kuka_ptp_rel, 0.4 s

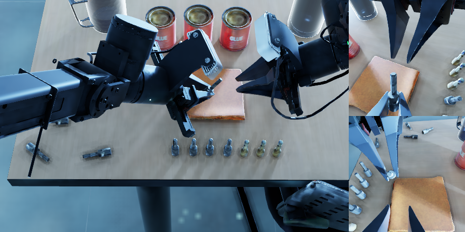R joints 5 130 100 -51 -60 -76, 438 -108 76, -4 87 -49, 100 -1 -10, 20. L joints -32 120 79 0 27 29, 419 -43 74, 34 -74 -58, -93 -36 -8, 12. Camera -6 -11 698, 52 2 -86, 3 -100 0

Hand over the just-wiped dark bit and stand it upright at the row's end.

R: PTP_REL {A1 0.43, A2 -1.90, A3 -1.08, A4 0.50, A5 0.31, A6 3.14}
R: GRIP(19.9)
L: PTP_REL {A1 -0.04, A2 0.14, A3 -0.08, A4 0.52, A5 0.09, A6 0.28}
L: GRIP(0.0)
